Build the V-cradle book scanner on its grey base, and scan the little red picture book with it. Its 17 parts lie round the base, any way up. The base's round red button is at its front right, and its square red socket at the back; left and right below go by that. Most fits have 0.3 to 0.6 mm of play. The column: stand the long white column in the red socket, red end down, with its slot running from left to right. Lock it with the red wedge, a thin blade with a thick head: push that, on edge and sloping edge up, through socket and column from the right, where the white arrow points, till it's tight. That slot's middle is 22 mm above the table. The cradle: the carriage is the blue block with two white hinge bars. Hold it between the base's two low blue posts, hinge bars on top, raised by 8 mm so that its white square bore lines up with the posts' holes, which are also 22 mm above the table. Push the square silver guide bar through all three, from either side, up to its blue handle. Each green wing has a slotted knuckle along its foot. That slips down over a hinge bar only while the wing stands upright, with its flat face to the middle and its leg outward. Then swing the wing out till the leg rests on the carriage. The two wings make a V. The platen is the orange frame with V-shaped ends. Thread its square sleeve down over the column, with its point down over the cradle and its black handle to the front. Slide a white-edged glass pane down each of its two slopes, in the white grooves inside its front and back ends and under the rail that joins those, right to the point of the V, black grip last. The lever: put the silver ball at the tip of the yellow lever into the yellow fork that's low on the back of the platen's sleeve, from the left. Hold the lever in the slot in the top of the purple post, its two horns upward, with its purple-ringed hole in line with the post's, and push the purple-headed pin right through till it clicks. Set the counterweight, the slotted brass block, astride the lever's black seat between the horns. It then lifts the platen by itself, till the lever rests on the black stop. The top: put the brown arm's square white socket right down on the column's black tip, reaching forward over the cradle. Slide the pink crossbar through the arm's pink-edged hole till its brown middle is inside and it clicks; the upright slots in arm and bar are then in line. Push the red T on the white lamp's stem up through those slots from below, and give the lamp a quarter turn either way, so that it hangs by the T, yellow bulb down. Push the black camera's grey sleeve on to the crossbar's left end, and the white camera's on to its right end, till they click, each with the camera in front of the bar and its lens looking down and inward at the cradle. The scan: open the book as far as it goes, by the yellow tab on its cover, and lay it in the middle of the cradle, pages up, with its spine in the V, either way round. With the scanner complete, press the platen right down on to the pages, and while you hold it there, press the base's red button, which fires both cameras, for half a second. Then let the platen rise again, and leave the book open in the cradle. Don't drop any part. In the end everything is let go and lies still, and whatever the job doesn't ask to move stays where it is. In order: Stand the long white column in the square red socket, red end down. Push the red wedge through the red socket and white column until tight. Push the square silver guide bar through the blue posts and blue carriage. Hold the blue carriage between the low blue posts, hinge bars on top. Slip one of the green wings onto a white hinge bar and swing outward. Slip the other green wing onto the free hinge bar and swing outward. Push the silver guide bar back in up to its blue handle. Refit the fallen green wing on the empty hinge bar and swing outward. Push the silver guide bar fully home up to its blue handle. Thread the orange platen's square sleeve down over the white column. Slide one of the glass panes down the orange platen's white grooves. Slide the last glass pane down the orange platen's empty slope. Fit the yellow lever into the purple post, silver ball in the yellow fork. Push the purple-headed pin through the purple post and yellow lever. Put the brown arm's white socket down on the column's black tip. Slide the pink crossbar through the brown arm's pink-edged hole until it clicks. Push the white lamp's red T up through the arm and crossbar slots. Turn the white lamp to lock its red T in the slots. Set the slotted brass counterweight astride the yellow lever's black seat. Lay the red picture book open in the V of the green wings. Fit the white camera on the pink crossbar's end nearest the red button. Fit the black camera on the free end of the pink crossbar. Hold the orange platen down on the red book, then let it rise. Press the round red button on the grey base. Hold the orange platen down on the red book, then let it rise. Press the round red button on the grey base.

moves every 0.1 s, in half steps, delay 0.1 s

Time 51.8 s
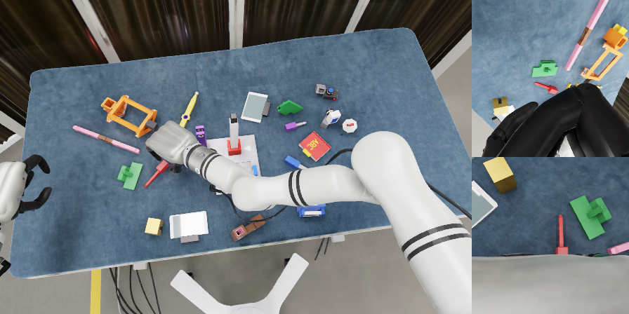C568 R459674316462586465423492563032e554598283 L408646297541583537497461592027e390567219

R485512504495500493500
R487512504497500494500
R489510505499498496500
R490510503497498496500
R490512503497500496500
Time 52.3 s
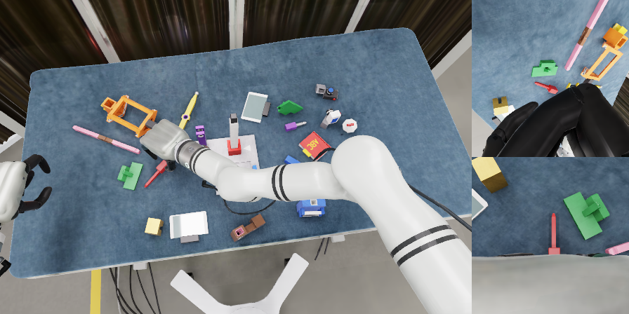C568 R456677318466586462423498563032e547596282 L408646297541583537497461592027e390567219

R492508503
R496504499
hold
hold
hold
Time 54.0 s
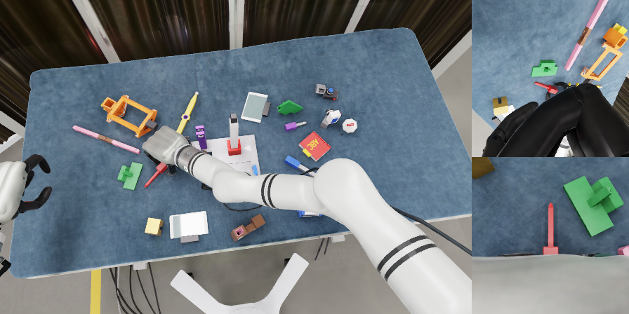C568 R455687318468586461422500563032e543605277 L408646297541583537497461592028e390567219

R500506498e492494499
Re492492501
hold
hold
hold
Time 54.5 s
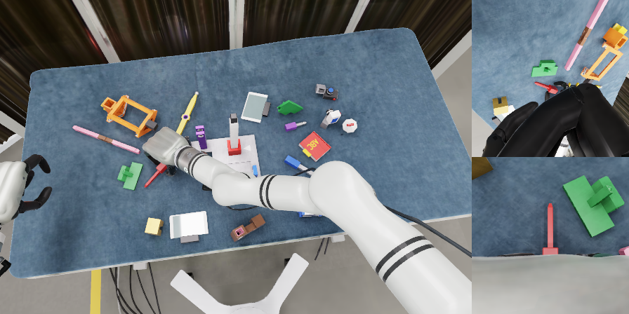C568 R454688318467586461423500564032e542604277 L408646297541583537497461592028e390567219

R502502500500498498470
R502502500500498498470
R500498502500500500491
R500500500500500500491
R500500502500500500491
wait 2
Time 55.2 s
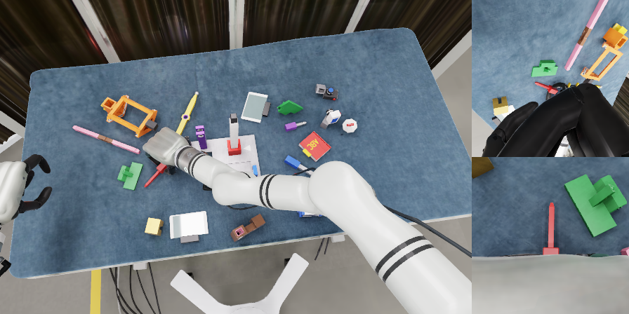C568 R455688318468586461422500563015e542604277 L408646297541583537497461592028e390567219

hold
hold
R500474498
R500450498502500502491
R516428488511502509491
R534420472516506514491
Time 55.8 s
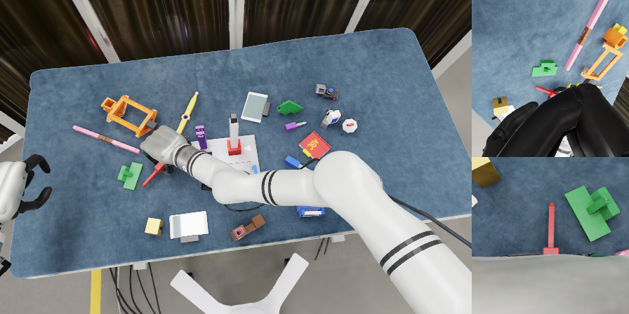C568 R455682317467586462422498563015e545599280 L408646297541583537497461592028e390567219

R562428458512508516491
R580436456512510518491
R585458469509512511491
R577476480503514506491e554498505
R572480489501514506491
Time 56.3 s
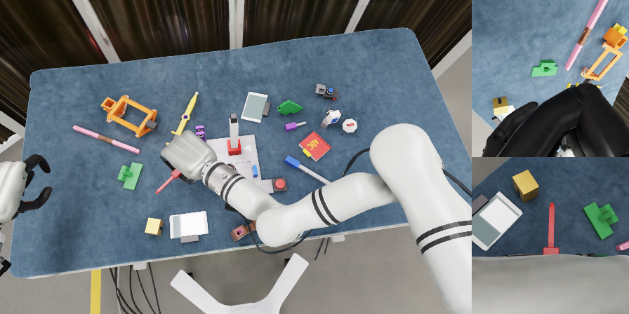C568 R471667307454585474429482568015e562595285 L408646297541583537497461592028e390567219

R547488494501508504491
R550494500500510502491
R564494502498516500491
R578496506498520498491
R552496505498512500491
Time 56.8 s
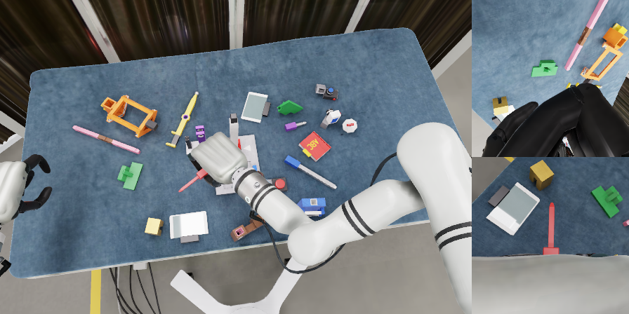C568 R486664306449584480437480575015e572595285 L408646297541583537497461592028e390567219

R551502511498512500491
R562504516496518498491
R574508520495522495491
R549504514496514498491
R548510520496514498491
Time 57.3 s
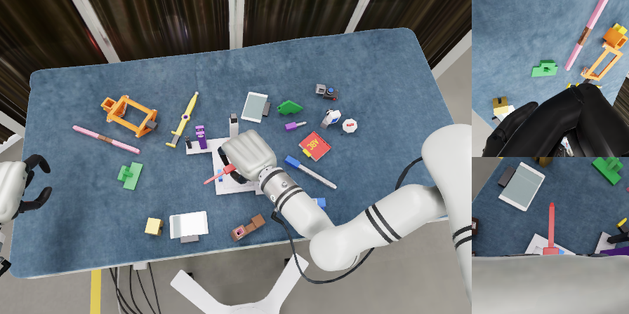C568 R500664309448584484448484584015e580595284 L408646297541583537497461592028e390567219

R559514526495518495491
R571518531495520493491
R546510522496514498491
R541516526496514498491
R550524535495516495491
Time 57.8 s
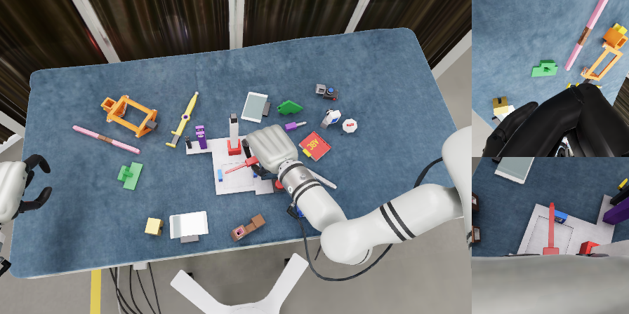C568 R513668315449585487459489590015e585594282 L408646297541583537497461592028e390567219

R561528544495520495491
R540516531496514498491
R534522531496512498491
R535532539494516497491
R543536544494518497491
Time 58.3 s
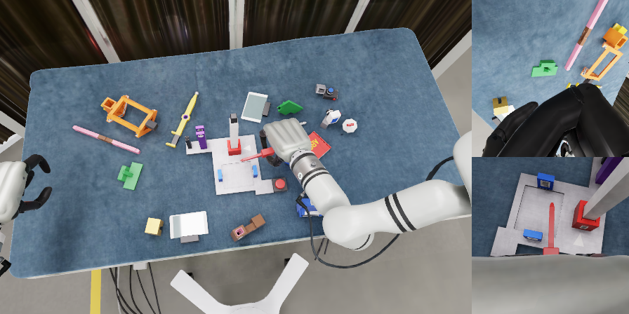C568 R523674323450586490471494596015e588594282 L408646297541583537497461592028e390567219

R526524532496512499491
R511524524496512498491
R499526522494512499491
R493522519496510499491
R496518518498510500491
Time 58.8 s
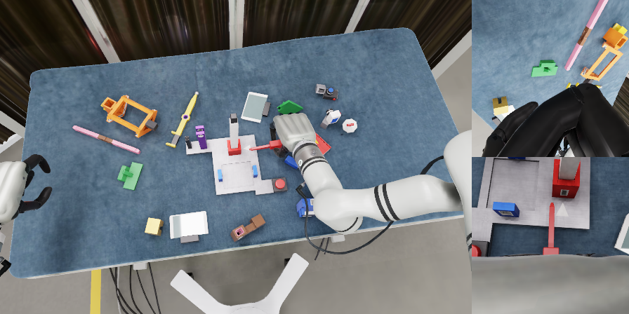C568 R528681331450586492483499599015e586596282 L408646297541583537497461592028e390567219

R496514512498508500491
R497510508
R492504503
R486502498
R484500498
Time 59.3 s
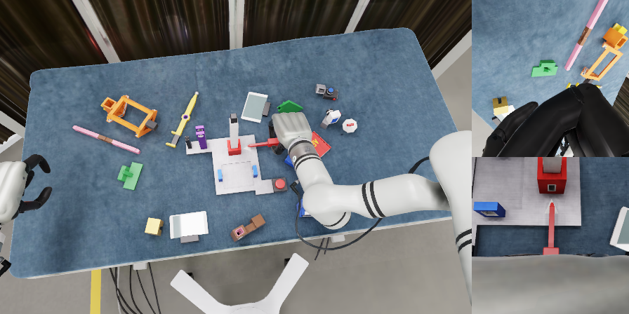C568 R527684333450586493487500599015e582598282 L408646297541583537497461592028e390567219

R484500498
R492500499
hold
hold
hold
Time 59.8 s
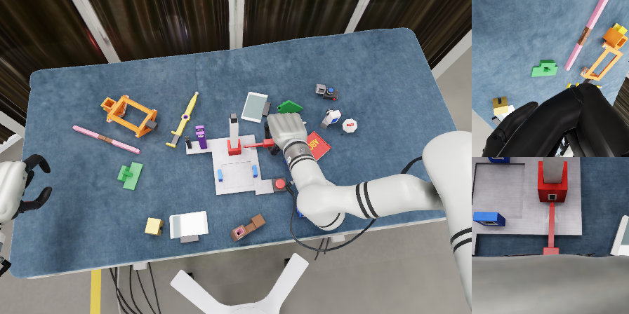C568 R525684333450586493487500599015e580599282 L408646297541583537497461592028e390567219

hold
R498500500
R494500501
R488500500
R486500498
R486500496
R488500498
R488500498
